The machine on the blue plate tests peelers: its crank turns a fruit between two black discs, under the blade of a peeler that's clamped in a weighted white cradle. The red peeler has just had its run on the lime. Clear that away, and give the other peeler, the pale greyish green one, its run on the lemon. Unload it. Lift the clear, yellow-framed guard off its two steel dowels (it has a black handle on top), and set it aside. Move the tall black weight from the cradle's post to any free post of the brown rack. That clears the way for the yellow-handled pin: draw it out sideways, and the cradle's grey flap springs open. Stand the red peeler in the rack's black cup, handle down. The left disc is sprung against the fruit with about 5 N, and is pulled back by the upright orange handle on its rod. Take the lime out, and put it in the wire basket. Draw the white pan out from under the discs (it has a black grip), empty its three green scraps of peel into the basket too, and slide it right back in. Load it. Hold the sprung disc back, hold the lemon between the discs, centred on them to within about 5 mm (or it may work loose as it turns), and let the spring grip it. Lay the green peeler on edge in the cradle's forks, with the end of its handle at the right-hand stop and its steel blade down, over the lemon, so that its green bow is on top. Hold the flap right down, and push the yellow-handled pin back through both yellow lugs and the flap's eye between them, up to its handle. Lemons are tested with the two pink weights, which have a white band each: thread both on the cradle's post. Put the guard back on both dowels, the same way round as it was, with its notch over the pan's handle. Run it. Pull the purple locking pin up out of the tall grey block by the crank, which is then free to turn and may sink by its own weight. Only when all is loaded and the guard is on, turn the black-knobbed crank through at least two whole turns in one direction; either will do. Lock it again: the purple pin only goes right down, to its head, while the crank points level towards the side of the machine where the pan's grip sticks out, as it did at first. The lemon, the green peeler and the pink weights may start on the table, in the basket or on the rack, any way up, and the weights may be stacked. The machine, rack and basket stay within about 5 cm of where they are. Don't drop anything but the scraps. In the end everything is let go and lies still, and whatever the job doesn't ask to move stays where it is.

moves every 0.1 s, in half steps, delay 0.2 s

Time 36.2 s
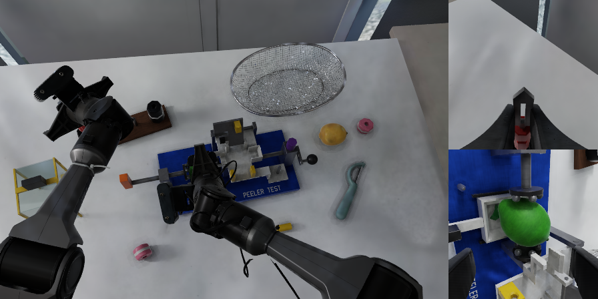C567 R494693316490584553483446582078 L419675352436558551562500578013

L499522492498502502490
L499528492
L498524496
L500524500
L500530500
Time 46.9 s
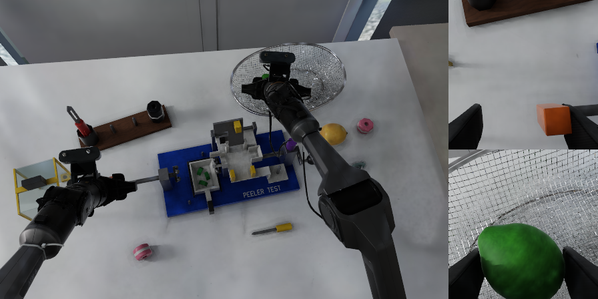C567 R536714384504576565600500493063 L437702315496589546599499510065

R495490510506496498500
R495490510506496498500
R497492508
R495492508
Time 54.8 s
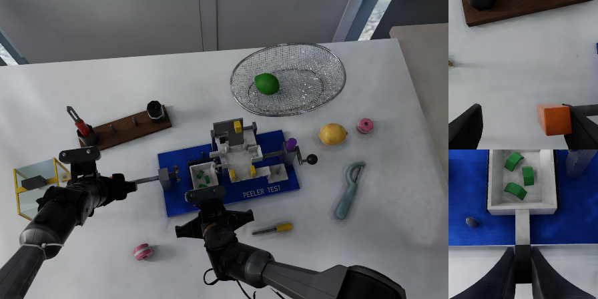C567 R496717300488582556598500521012 L437702315496589546599499510065

R520506431
R520506431
R512480443500500498490
R501454454502500502490
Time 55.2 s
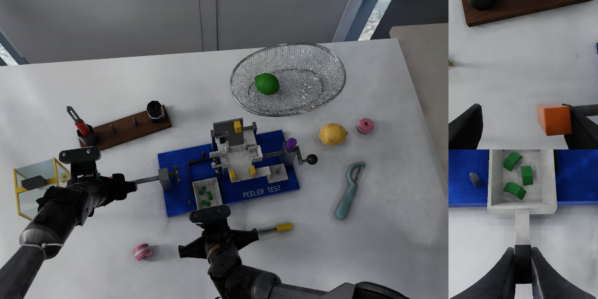C567 R498717290488582555598500521012 L437702315496589546599499510065

R500424468
R500406476502498504490
R498386496505498510490
R493374510507498518490
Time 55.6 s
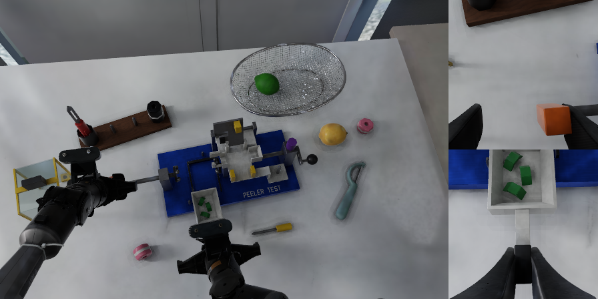C567 R497708283485582556598503522012 L437702315496589546599499510065

R492368528509498523490
R493366544508498525490
R506370561511500521490
R514376569513502519490
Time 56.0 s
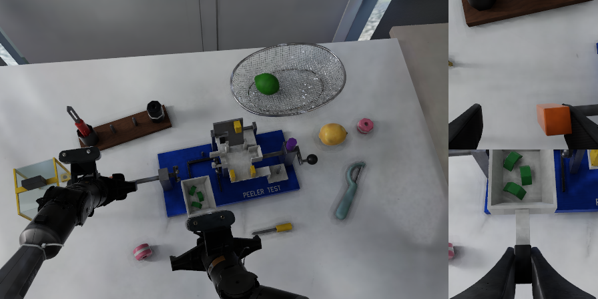C567 R494687286474577558596515524012 L437702315496589546599499510065

R529388582513504513490
R538400593511504509490
R553424604510506501490
R563444608508508497490
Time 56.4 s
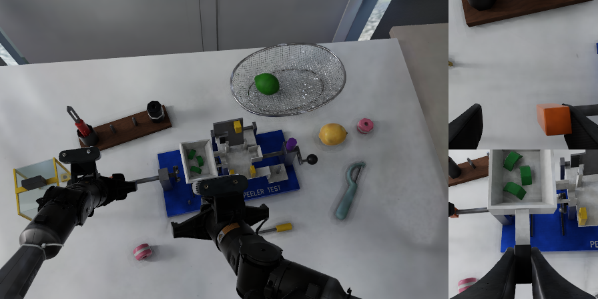C567 R497669300469571564595522522012 L437702315496589546599499510065

R573470609507510492490
R577494611503512488490
R579516609499512486490
R579528607497512486490
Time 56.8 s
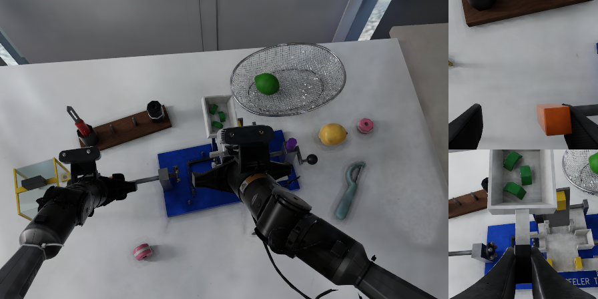C567 R509662318475569568597518517012 L437702315496589546599499510065

R579536603495512486490
R580540601493512488490
R580546599493510490490
R580550595493510490490
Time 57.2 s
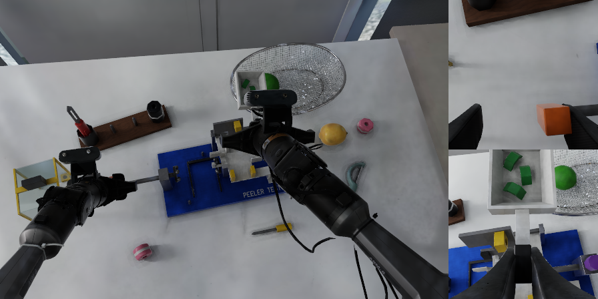C567 R523668335487574567599510508012 L437702315496589546599499510065

R582556594493510490490
R580556593493510491490
R579558587492510493490
R575560583494510496490
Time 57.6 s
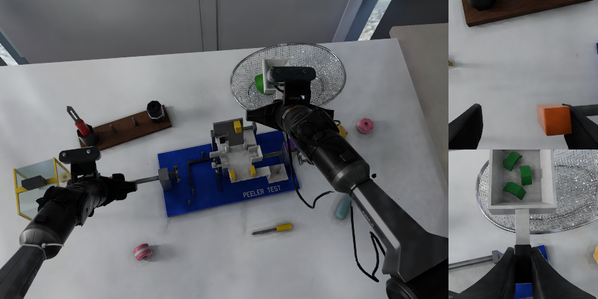C567 R537678350497578562600504501012 L437702315496589546599499510065

R562552568494508496490
R551542555496506498490
R538532539496502498490
R528528526496502498490
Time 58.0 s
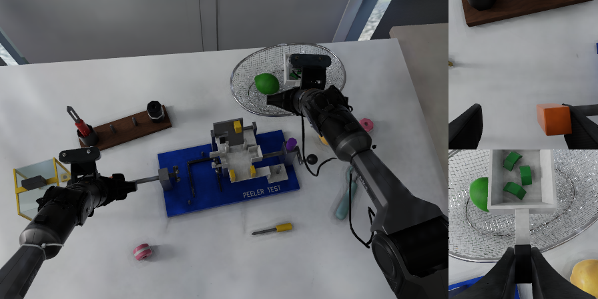C567 R549689362503581558600500495012 L437702315496589546599499510065

R517516515
R507506509
R502498504
R500494504
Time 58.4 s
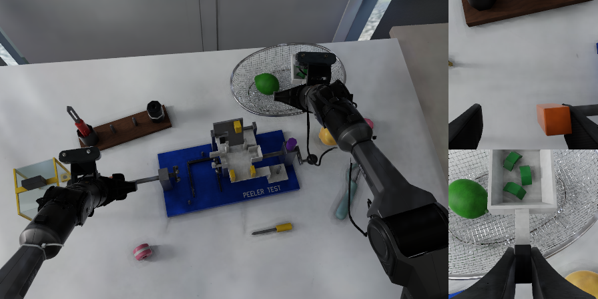C567 R552693364504583556600499494012 L437702315496589546599499510065

R500494504
R500494502
R500496502
hold
hold
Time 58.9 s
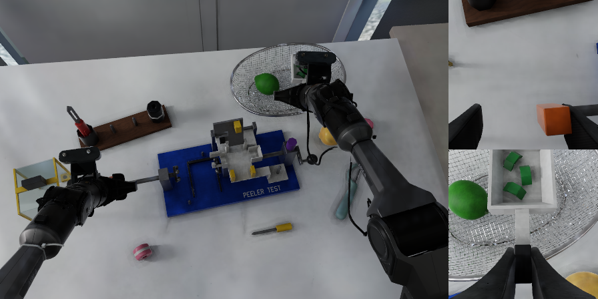C567 R552693365504582557600499494012 L437702315496589546599499510065

R518508503507480486490
R534520504512460473490
R545522513521440457490
R551518521527430450490
R548506531534426442490
R546498537538426438490
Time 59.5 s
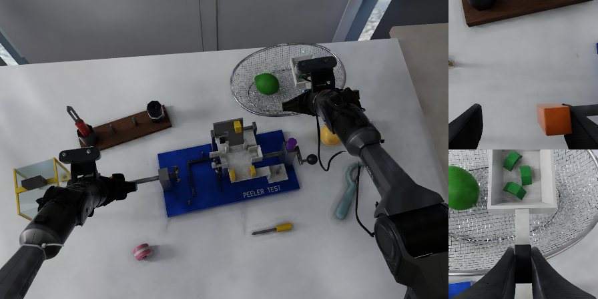C567 R559697366501578563596482520012 L437702315496589546599499510065

R537492541542432437490
R535490540544434435490
R527490540544440433490
R524494538545442431490
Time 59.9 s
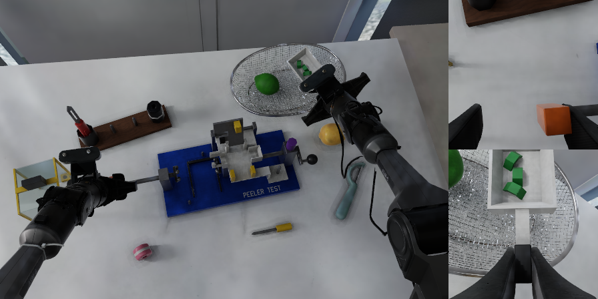C567 R568697373497563577570446547012 L437702315496589546599499510065

R518492537545448425490
R516486535549456427490
R510478533551460425490
R506472530553464425490
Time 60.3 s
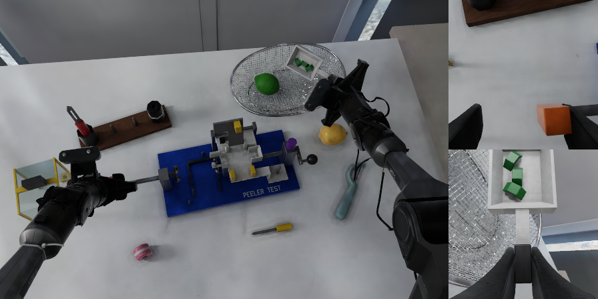C567 R572695380491545589525415546012 L437702315496589546599499510065

R500468524555468425490
R497468520555472425490
R491470511553478429490
R488474507550484433490
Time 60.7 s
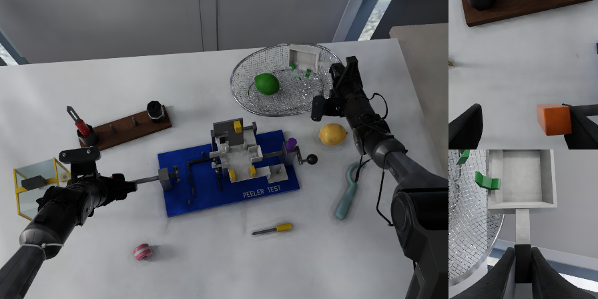C567 R573690386486523596479404520012 L437702315496589546599499510065

R486482501542488445490
R490488499533492458490
R494492498520496477490
R498494496511498491490
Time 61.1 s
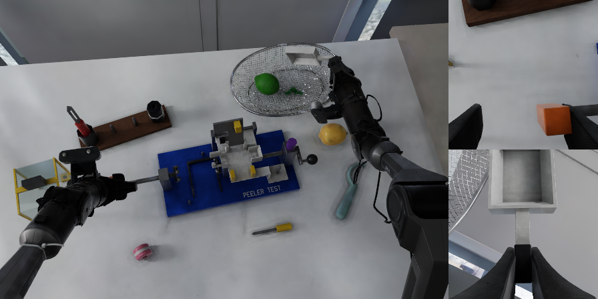C567 R571687387481506598446416495012 L437702315496589546599499510065

R498494496
R498494496
R498496498
R498496498
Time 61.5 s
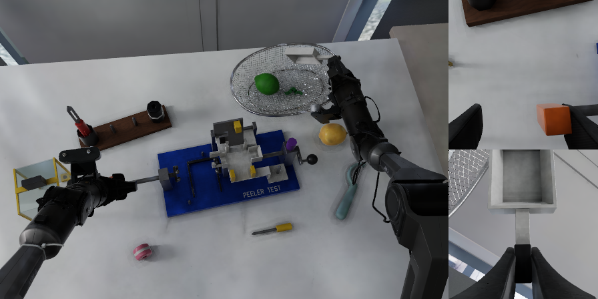C567 R571687387480503598442419491012 L437702315496589546599499510065

R498498498
hold
hold
R500504498
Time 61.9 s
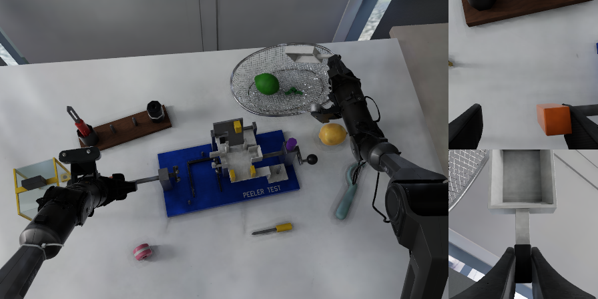C567 R571686387480502598443419490012 L437702315496589546599499510065

R500504498
hold
hold
hold
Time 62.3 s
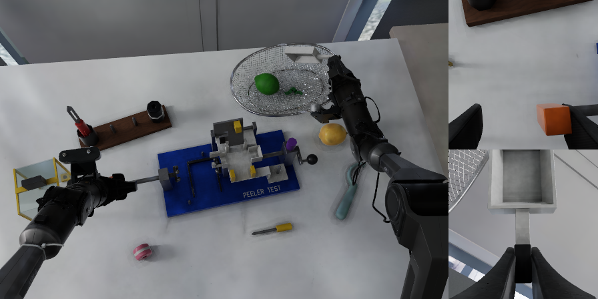C567 R571686387480502598443418490012 L437702315496589546599499510065

hold
R487488487498496506490
R474476474493494510490
R453442457493490520490
R433408448492488526490
R415400426481484543490
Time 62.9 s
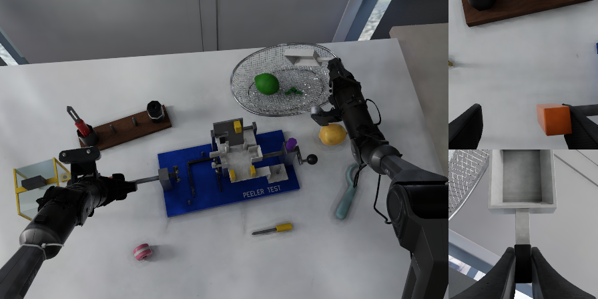C567 R570684384480504598448415493012 L437702315496589546599499510065

R402408409470482554490
R397430393458484567490
R395450385447486573490
R396468377439490574490
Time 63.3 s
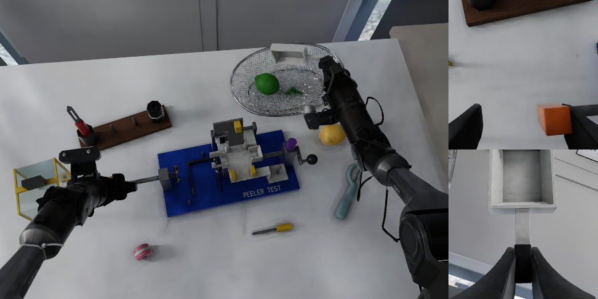C567 R556668371471508595474403500012 L437702315496589546599499510065

R398478373435494576490
R400490371431500574490
R404498370429506574490
R406508368425512569490
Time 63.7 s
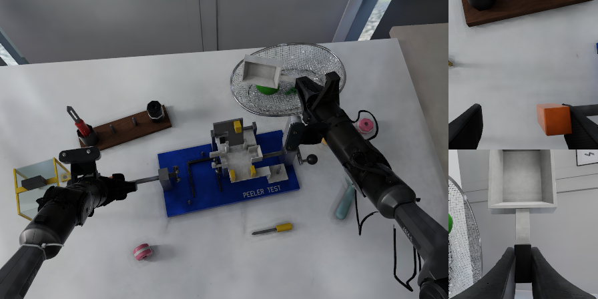C567 R539662351461524589516407533012 L437702315496589546599499510065

R410512366424518565490
R416516374426522557490
R422518381431524552490
R424530381431532548490
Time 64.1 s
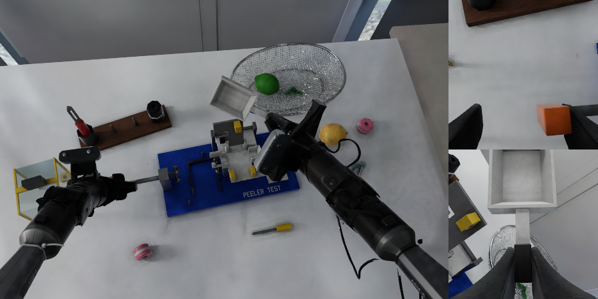C567 R523663329455542579550439561012 L437702315496589546599499510065

R424534379431538544490
R428548379436544534490
R432556381440550526490
R441574386449556515490
